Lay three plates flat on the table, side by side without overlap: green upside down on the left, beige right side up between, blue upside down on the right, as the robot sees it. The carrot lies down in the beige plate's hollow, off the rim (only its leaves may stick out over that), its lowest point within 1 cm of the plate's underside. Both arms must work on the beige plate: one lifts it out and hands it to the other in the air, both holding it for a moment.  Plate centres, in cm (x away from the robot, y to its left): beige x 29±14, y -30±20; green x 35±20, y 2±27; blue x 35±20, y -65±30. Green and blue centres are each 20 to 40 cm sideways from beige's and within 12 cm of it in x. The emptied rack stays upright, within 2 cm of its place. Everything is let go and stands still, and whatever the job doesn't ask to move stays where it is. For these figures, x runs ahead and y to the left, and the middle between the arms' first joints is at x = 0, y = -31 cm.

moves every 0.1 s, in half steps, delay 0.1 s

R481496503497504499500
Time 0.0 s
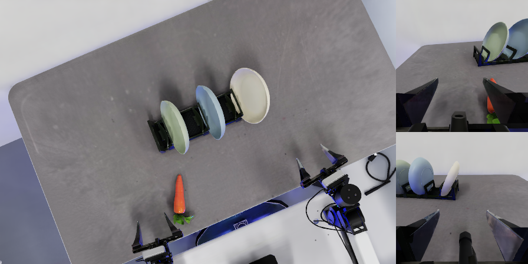C585 R586817264447524581584507553088 L459818209470525592595506530088

R464492506494508497500
R432474516493518495483
R407460525491528496483
R385450530492534498478
R381450532490540499486
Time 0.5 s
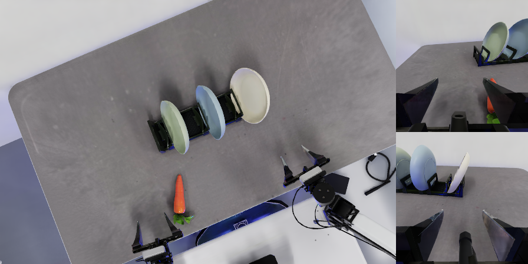C585 R566815266457538582589502546066 L459818209470525592595506530088

R379460529487538498486
R379470524483536493492
R382478521481534490495
R383482520480532488500
R391486518481530485500
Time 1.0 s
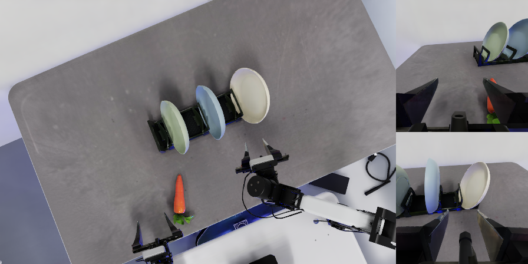C585 R533806273480551584597502522051 L459818209470525592595506530088

R397486515481530485500
R431492510486524487500
R460500506491518487500
R488504502495510491500
R500506500499506494500
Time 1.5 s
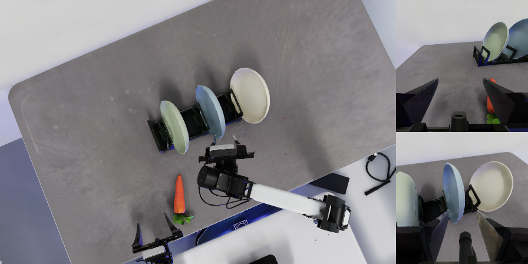C585 R515804276496561579600497508051 L459818209470525592595506530088

R504504500
R503504501
R503506501
R502506499
hold
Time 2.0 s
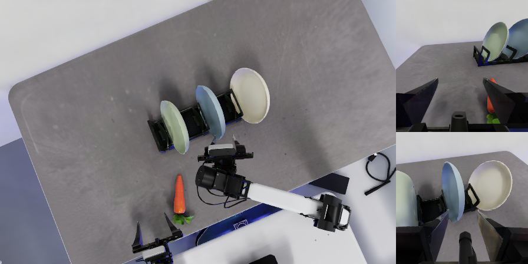C585 R516804275498561579600495507051 L459818209470525592595506530088

hold
hold
hold
hold
hold
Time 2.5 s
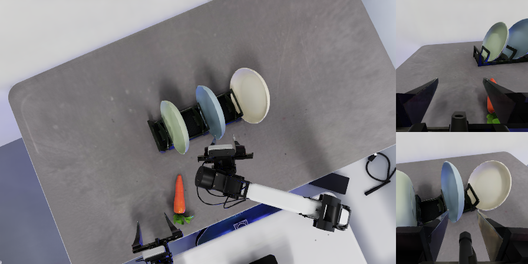C585 R516804275498561580600495506051 L459818209470525592595506530088

R500506509
R501512518
R499526537
R498538551500496500500
R496544556500496500493
R494542556498494501493
